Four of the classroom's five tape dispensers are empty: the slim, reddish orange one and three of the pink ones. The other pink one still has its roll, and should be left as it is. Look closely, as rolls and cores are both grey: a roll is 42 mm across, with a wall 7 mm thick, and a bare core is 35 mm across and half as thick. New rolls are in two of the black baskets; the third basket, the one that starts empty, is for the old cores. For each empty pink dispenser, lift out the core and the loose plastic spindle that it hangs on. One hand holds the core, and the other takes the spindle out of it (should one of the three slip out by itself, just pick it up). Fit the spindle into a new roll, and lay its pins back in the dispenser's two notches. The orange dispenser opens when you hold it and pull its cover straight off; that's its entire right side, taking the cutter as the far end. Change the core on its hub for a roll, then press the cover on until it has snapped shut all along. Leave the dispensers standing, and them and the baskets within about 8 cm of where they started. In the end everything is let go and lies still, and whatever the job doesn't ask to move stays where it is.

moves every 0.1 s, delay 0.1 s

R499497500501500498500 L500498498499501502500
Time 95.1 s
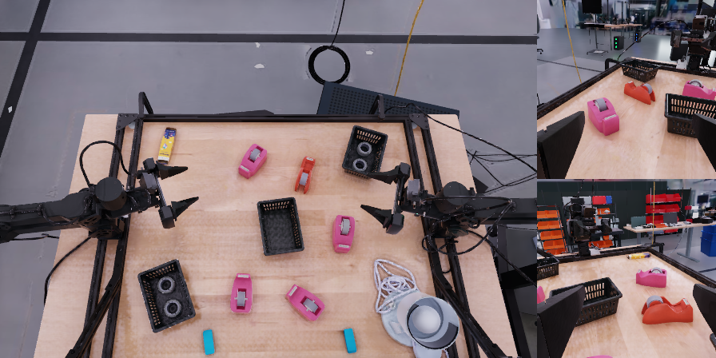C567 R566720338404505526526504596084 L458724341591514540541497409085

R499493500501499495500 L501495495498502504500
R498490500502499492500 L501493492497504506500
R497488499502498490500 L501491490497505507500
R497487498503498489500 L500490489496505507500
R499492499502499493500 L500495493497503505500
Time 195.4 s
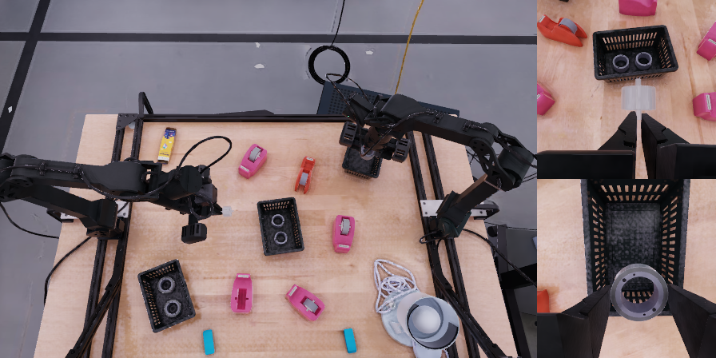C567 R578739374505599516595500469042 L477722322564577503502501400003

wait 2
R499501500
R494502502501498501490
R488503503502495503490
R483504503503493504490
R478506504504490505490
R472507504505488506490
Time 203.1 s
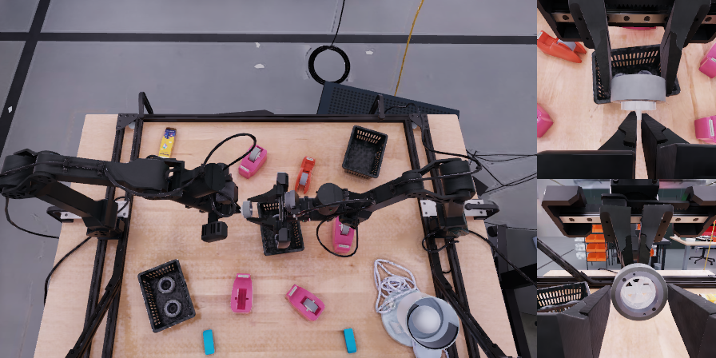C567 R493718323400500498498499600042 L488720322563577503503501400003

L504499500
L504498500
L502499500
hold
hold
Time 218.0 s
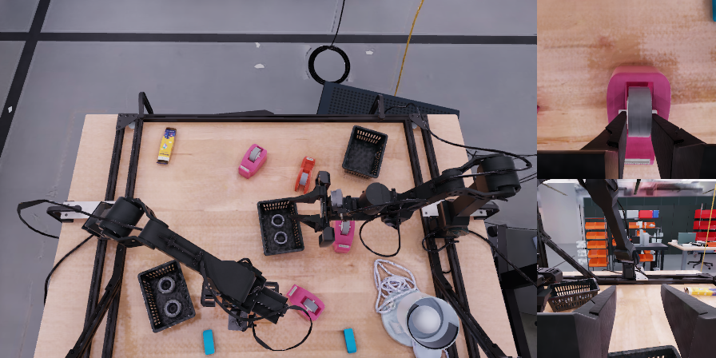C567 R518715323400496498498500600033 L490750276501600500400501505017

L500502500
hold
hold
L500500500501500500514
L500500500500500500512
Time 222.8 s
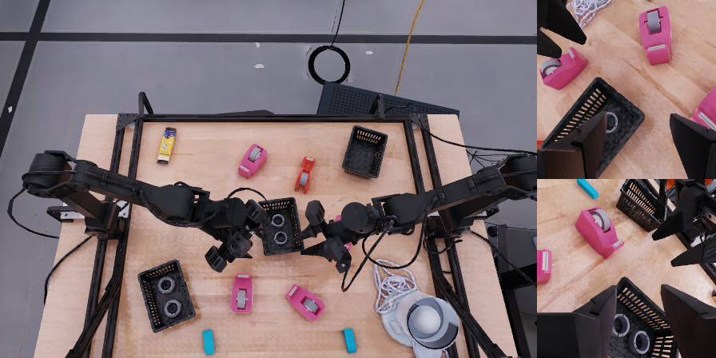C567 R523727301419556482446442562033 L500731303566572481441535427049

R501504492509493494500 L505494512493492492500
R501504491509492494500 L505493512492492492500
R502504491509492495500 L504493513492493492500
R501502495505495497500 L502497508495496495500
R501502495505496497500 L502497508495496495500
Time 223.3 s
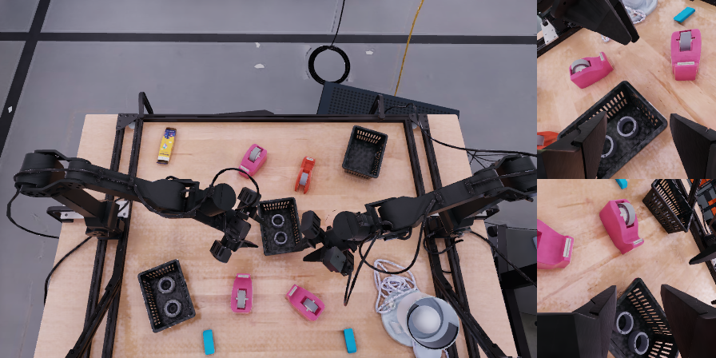C567 R525729297427566481434440545033 L502728310578560483457532416049

R501503494506494496500 L504495510494495493500
R502504491508492494500 L505494513493493491500
R501502495505495497500 L503496508496495494500
R501502494505495497500 L502496508495496495500
R502504493506493496500 L503495511493495493500
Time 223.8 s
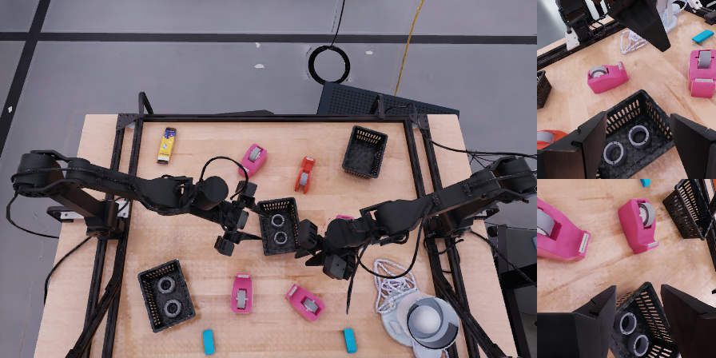C567 R525731294434573481426441533033 L504726314585550485468529410049

R502504492508491495500 L504495515493494491500
R502503494505494496500 L503496509495496494500
R501502494505494497500 L503496508495497494500
R501503493506493496500 L504495511494496493500
R501504492507491495500 L504495513493495491500
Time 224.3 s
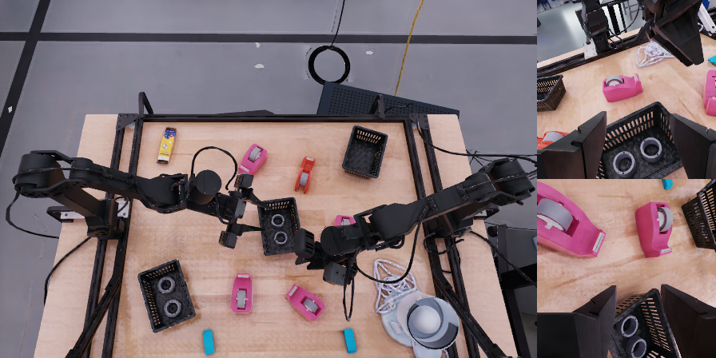C567 R526733291441579482419444518033 L506724319592537488478523405049

R501503495505494496500 L503496509495496494500
R501503495505494496500 L502496509495497494500
R502503493505493496500 L503495512494496492500
R502503492506491496500 L504494514493495491500
R501502495504494497500 L503496509495497494500
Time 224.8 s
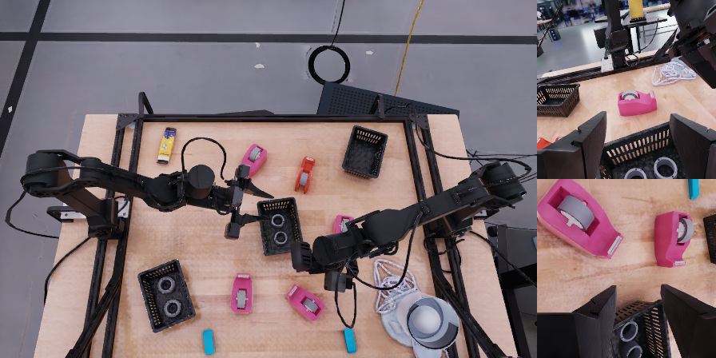C567 R528735287450585483414449501033 L507721325597523493489516402049

R501502495505494497500 L503496509496497493500
R502503493505492496500 L504495511495497491500
R502504492506491495500 L504494514494497490500
R501502495505493496500 L503495510495498493500
R501503494505493496500 L503496510495498493500
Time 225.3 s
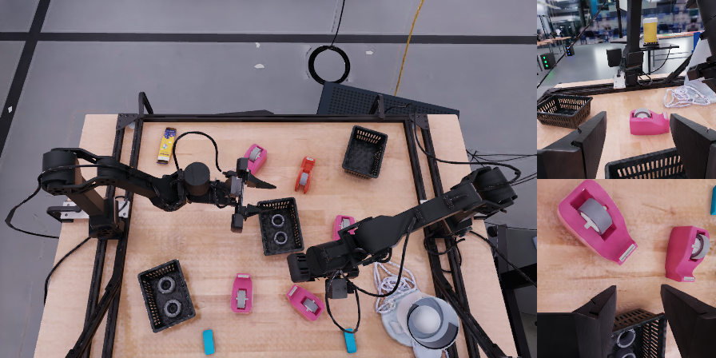C567 R529736284458590484411456485033 L509719331600508497496508400049

R502504492506490495500 L503495512495497492500
R502504491506490495500 L503494512495497491500
R503503490507488494500 L502496508496498494500
R503504490507487493500 L501497505497499496500
R502503493505490496500 L501498503
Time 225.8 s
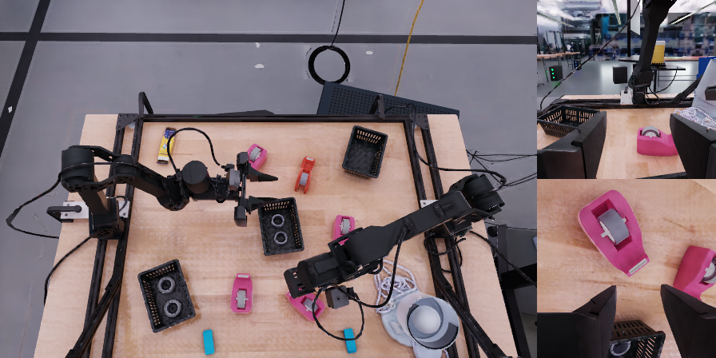C567 R530738280470594487412467466033 L511717335600496501501501400049

R501504493504491496500
R501504492505490495500
R502503492505490495500
R503504493505491495500
R501503493504491496500
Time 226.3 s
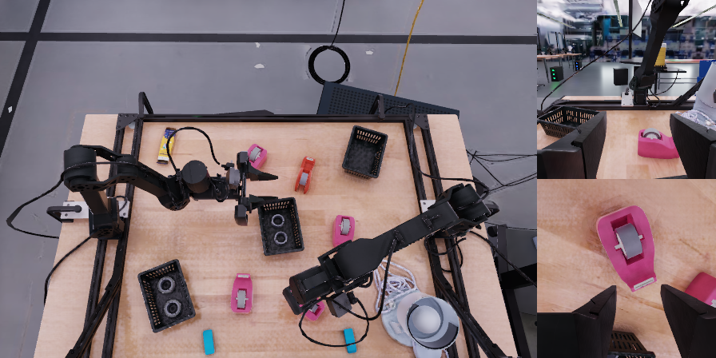C567 R532741276480598491417478449033 L511716336600495501501500400049

R502503494504491495500
R502501494503493496500
R501502495503494497500
R501502495502494497500
R501503495502494497500
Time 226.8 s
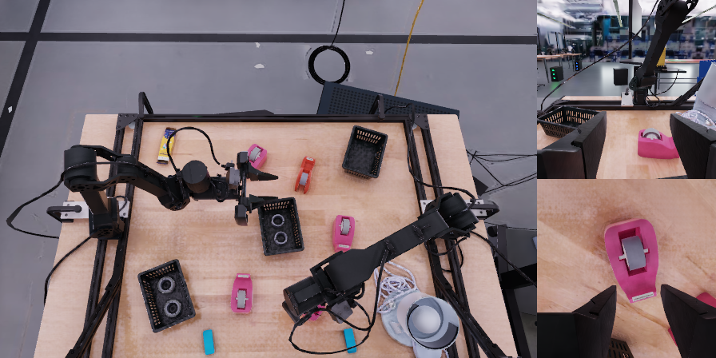C567 R533742273488599494423487437033 L511716336600495501501500400049

R501501495502494497500
R502502496502494497500
R501501496502495497500
R500501496502495497500
R501502496502495497500
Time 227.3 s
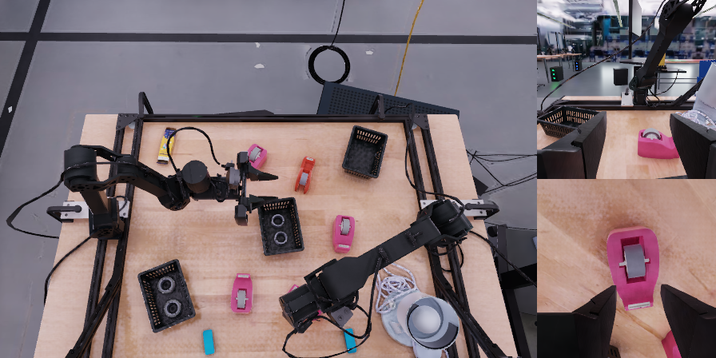C567 R533743271494600497429494430033 L511716336600495501501500400049

R501502496502494497500
R501501496502494497500
R501501497501496498500
R501501498501497499500
R500501498501497499500
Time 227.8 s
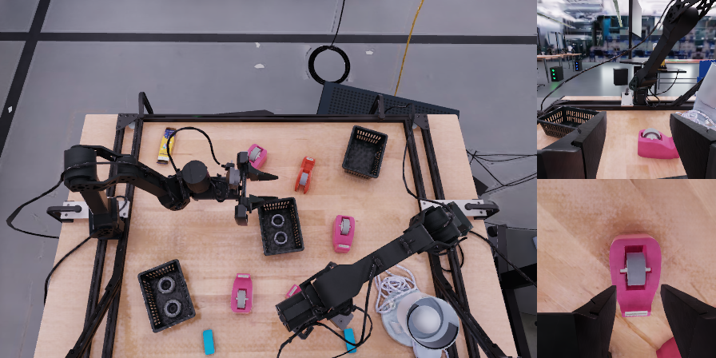C567 R534744270499600500435499424033 L511716336600495501501500400049

hold
hold
hold
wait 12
R501503499
R500506499
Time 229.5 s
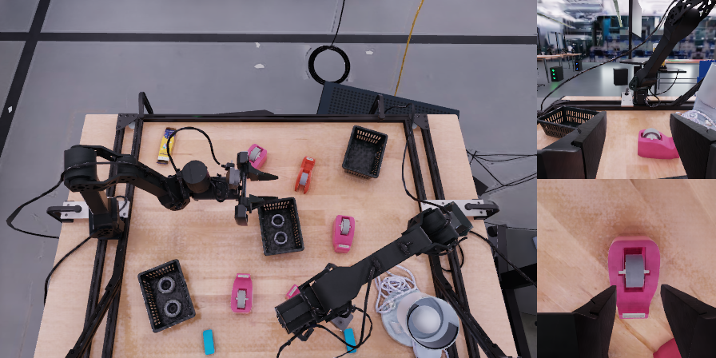C567 R534744269500600500437500423032 L511716336600495501501500400049

R500511501
R500515501
R500514501
R500511501
R500507501
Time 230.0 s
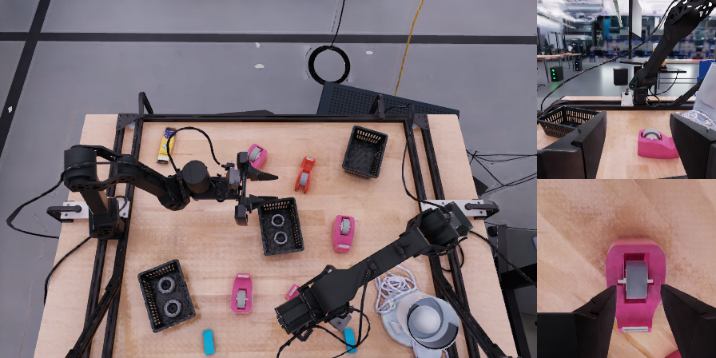C567 R534750269500600500437500422032 L511716336600495501501500400049

R500506500
R500504500
R500503500
hold
hold
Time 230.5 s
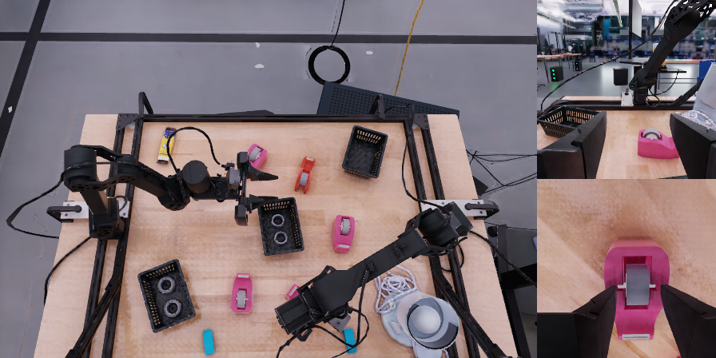C567 R534752269500600500437500422032 L511716336600495501501500400049

R500501500501500500468
R501501500501500499468
R500500500500500499480
R500500500500500500483
R500500500500500500483
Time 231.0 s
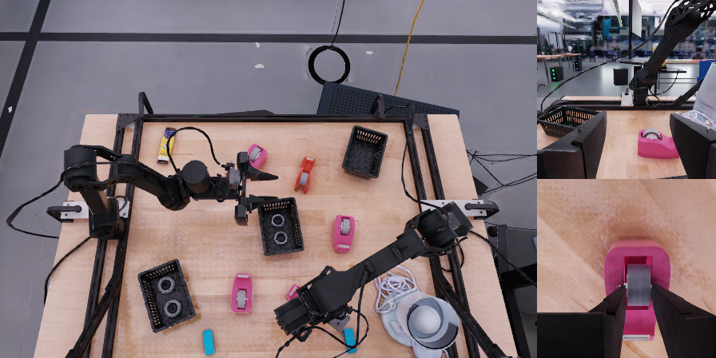C567 R534752269500600501437501422018 L511716336600495501501500400049

R501500500500500500483
R500495500
R500492500
R500483500
R501476500
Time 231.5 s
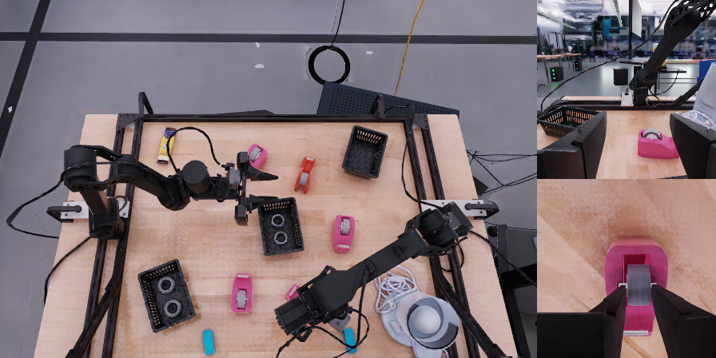C567 R534750269500600501437501422018 L511716336600495501501500400049

R500472501
R500472500
R500481500
R500489500
R500495500
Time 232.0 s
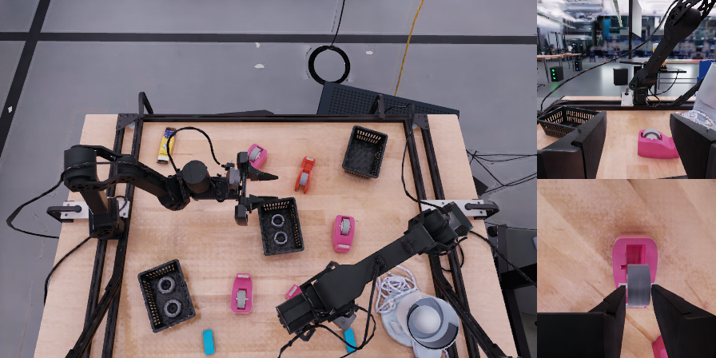C567 R534739269500600501437501422018 L511716336600495501501500400049

R500498501
R500499500
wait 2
R498497508500503500490
R492489529499510502490
R487479556497521504490
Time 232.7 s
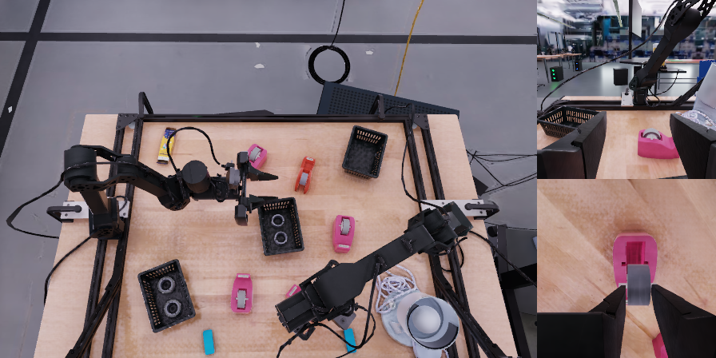C567 R534737272500600501435501424018 L511716336600495501501500400049

R489473579496530505490
R495470593496535506490
R506470597497536506490
R515473592497535506490
R521477579497532506490
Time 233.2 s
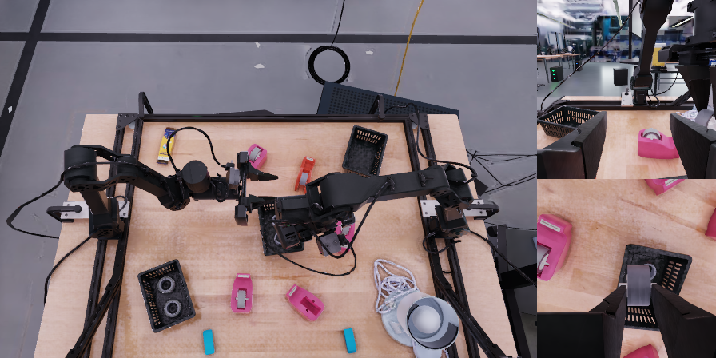C567 R530723314490599498405490469018 L511716336600495501501500400049

R522483560498526505490
R516490535499516503490
R506496513499506501490
R501499503
hold
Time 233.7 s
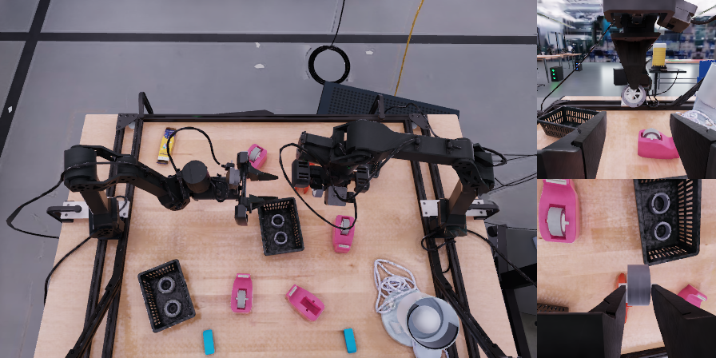C567 R537717335484599500401484500018 L511716336600495501501500400049

hold
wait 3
L511500501
L534502500500500503500
L551503499500500505500
L543503499500500504500
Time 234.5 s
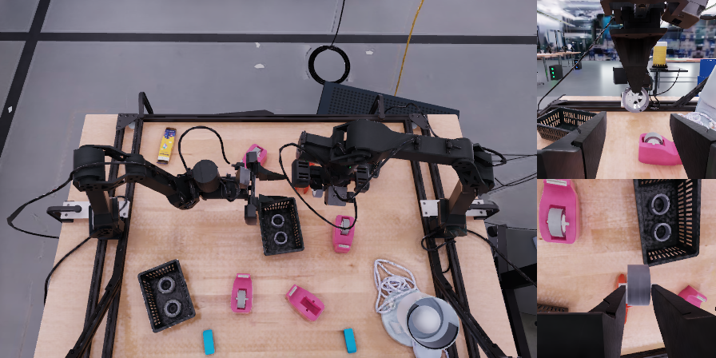C567 R537717335484599500401484500018 L520717336600498501501500400049

L520501500
L505500501
hold
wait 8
L503502500
L506501500
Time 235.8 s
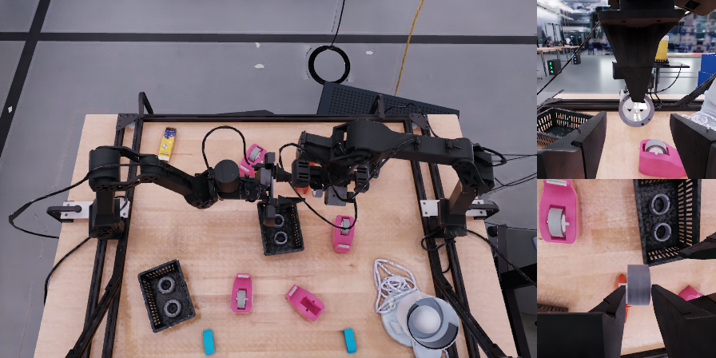C567 R537717335484599500401484500018 L528718336600500501501500400049

L507501500
L507501500
L507501500
L504501500
L504501499
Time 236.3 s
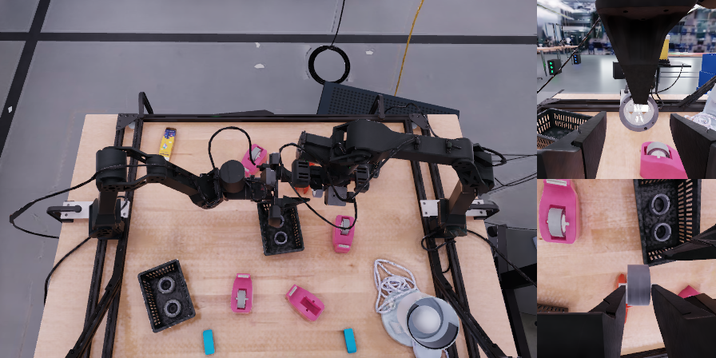C567 R537717335484599500401484500018 L531719336600500501501500400049

L504501500
L505500500
L505500500
L505500499
L505500499
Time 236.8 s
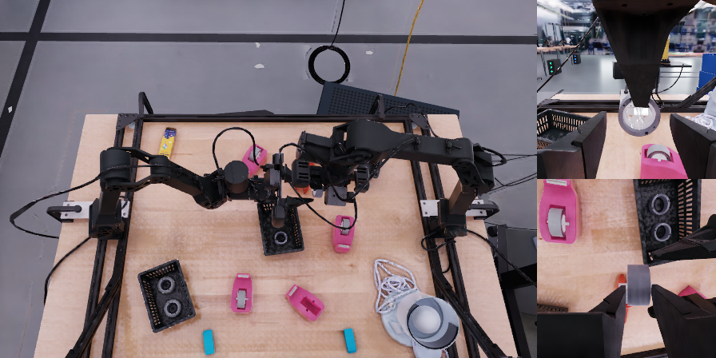C567 R537717335484599500401484500018 L533719336600500501501500400049

L503501499
L503500499
L504501500
L505500500
L503501500
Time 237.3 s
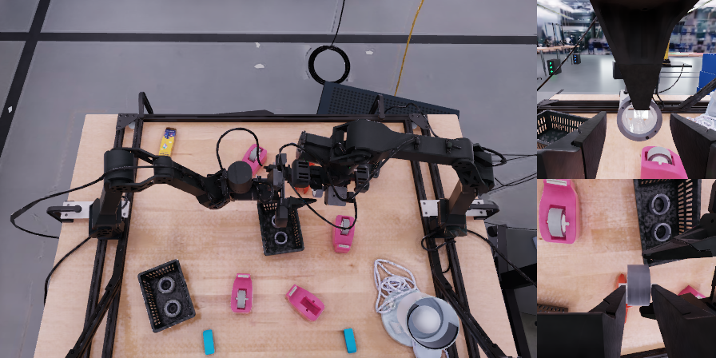C567 R537717335484599500401484500018 L535719336600500501501500400049

L502500500
L502500500
L502499500
hold
L500499500501501500460
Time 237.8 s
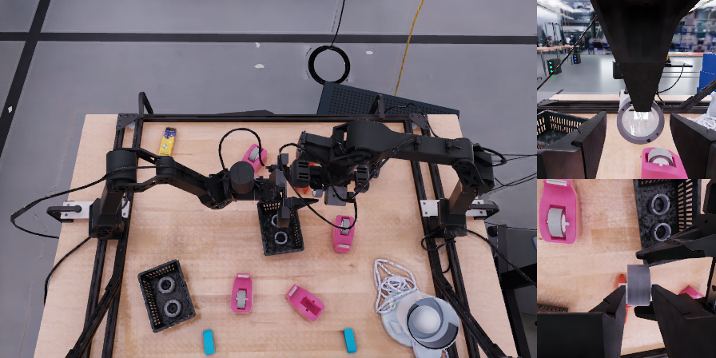C567 R537717335484599500401484500018 L536720336600500501501500400049

L500499500501501500460
L500500499500500500463
L500499499500500500466
L500500500500500500466
L500499500500500500466
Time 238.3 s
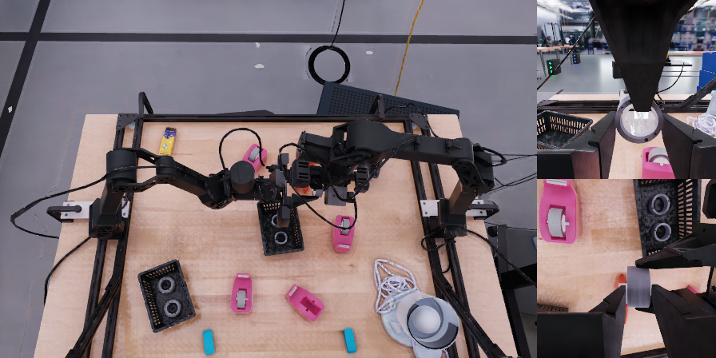C567 R537717335484599500401484500018 L536720336600501501501501400034

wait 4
R500500500500500500514
R501500499500500500512
R500500500501500500510
hold
hold
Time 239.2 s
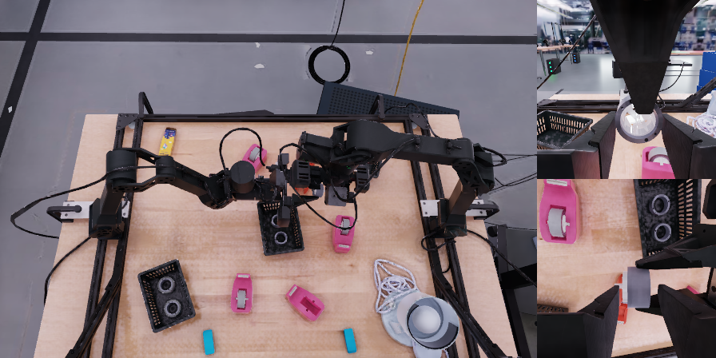C567 R537717335484599500401484500028 L536720336600501501501500400034

hold
R500498500
R501497500
R502494500
R502491500
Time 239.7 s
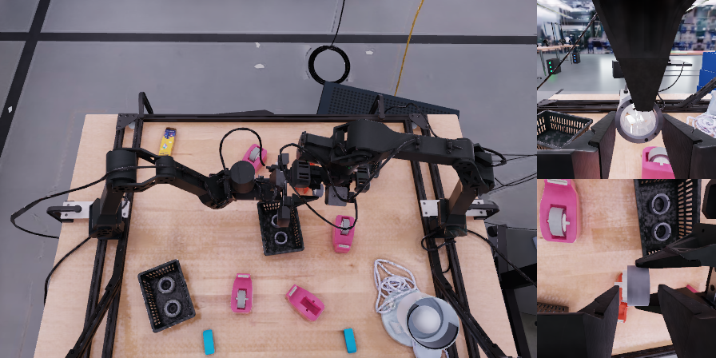C567 R537716335484599501401484500028 L536720336600501501501500400034

R501492500
R501495500
R501499500495522500500
R500500501490544500500
R500500500488556500500
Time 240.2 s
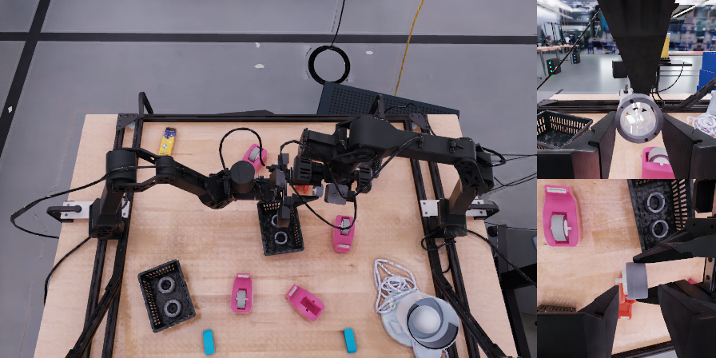C567 R537713335484599500403484519028 L536720336600501501501500400034

R500499500489555500500
R500499500489555500500
R500500500489555500500
R500500500489555500500
R501500500489555500500
